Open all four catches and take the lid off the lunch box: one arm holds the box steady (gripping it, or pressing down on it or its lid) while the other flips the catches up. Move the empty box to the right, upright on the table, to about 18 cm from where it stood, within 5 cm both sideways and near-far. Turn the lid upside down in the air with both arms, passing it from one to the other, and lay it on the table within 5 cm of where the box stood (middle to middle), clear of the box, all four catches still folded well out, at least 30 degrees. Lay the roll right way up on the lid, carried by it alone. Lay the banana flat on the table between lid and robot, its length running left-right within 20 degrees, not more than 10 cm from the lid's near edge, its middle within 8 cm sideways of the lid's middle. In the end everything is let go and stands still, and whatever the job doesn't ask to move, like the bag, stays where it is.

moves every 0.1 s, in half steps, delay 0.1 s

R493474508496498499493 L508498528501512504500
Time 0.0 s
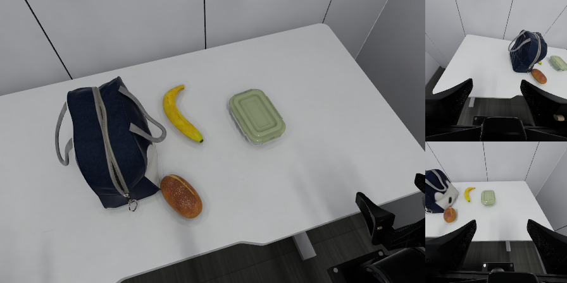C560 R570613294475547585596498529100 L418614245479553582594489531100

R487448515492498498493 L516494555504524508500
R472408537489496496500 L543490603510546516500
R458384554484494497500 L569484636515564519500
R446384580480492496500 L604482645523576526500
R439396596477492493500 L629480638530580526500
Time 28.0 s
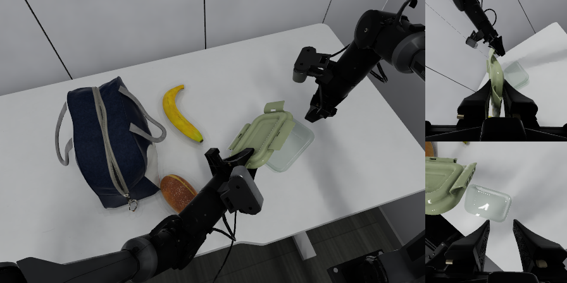C560 R557640350477597503549509586045 L520633318560514579554566447020

R514568515498536506500 L470492476420476394490
R508554507499514502500 L470492476421476392490
R506532506500508500500 L470492476421476390490
R506514506 L472492477424476388490
R507510504 L474494477426474389490
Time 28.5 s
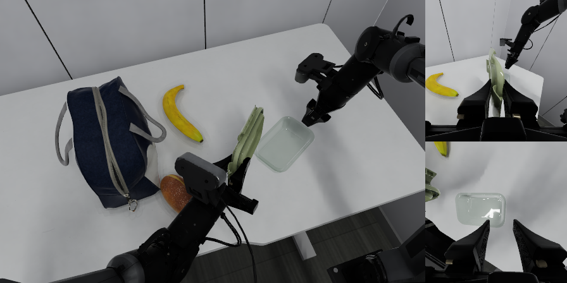C560 R559648351474597506565513575045 L514629315554516583584479449020

R507510504 L475496480435478400490
R507510504 L477498480442480411490
R507510504 L482502484456486434490
R507510504 L488502484467490452490
R505508504 L493506487481494473490
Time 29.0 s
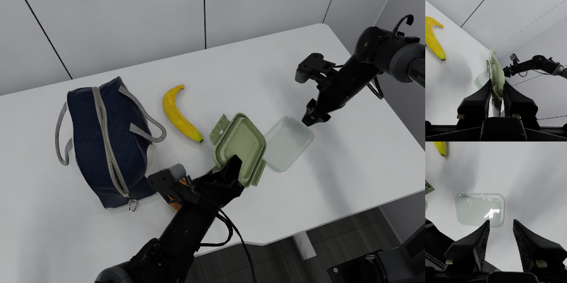C560 R559648352475597506566513574045 L510627312549516585555418483020

R504506501 L497508489489498488490
R502504501 L499510489494500498490
L499510489
L499510489
L499510489
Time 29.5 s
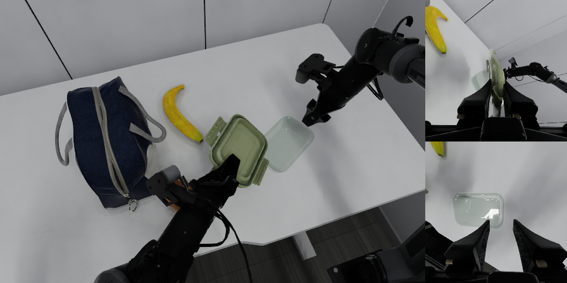C560 R559649352475597507566512574045 L509627312548516586548413489020

L499510489
L500510492
L501506496
hold
hold
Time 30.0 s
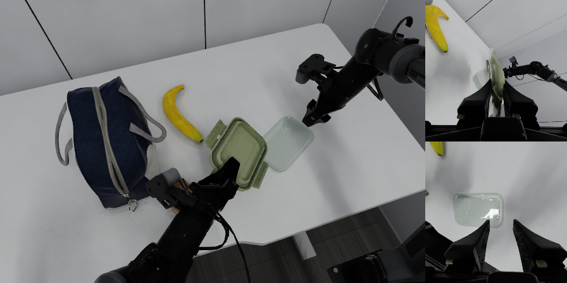C560 R560649352475597506567512574045 L509627311549517586548413490020

hold
R496526505500502500500
R494552513500506500500
R489568515
R483570514
R480560511
R479554508
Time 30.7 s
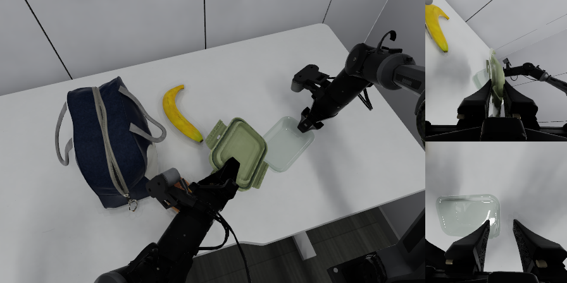C560 R559660354475597507570513570045 L509628311549517586549413490020

R484532505502498501460
R489514503502498501460
R491502501502496501470
R494500500503496499490
R496500501503496499492
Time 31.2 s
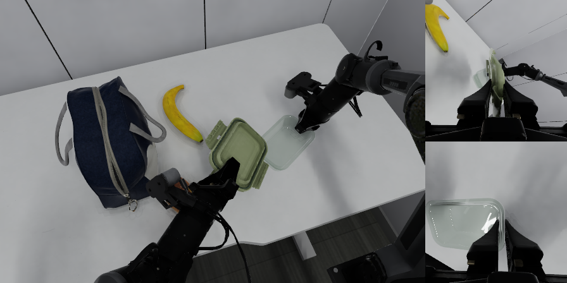C560 R557666355475597507570513570009 L509628311549518585549413490020

R496500501503496499492
R496500501503496499492
R499472504
R502446507503498499492
R539446537501514498492
R574452571503530499492
R605466593503544499493
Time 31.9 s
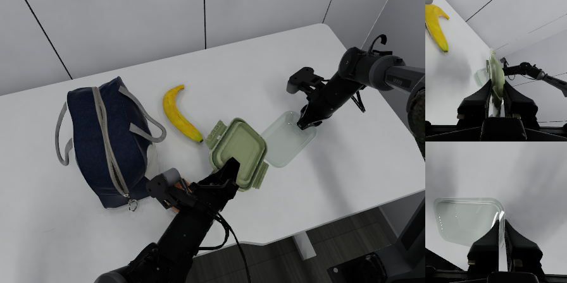C560 R560662357475597508573513567008 L509628311549518585549413490020

R616478599503548499493
R615482594500548500493
R611482593500548500493
R590500574500538500493
R568516557501530498493
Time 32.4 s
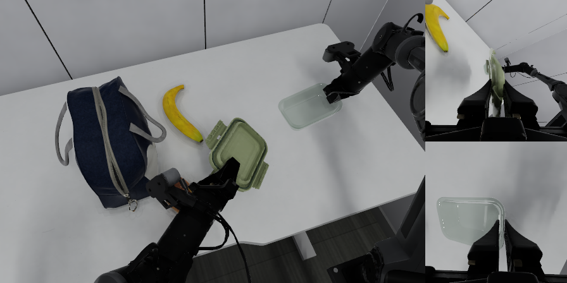C560 R582662377480597516591513539008 L509628311549518585549413490020

R539528529501514498493
R519534514501506498493
R512524508501500498529
R510516507501500496529
R509508505501498496521
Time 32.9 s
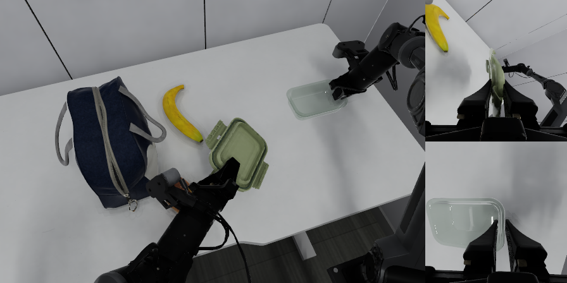C560 R587666382480597517595514529024 L509628311549518585549413490020

R508498502
R506496502
R506496500
R506496500
R510468495
R516440488
R506402468497502501495
R491374453494508505495
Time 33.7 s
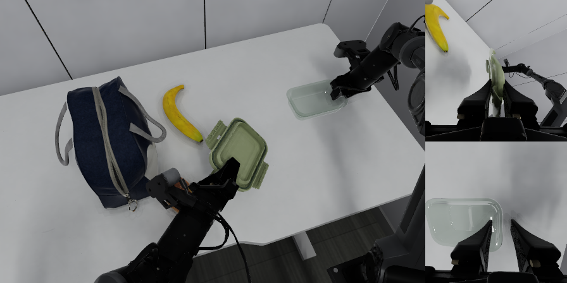C560 R588664381481596518595513529035 L509628311549518585549413490020

R451374428491520510500
R415388409487530515500
R390404395486536519500
R374412392488538524500
R373418389490540526500
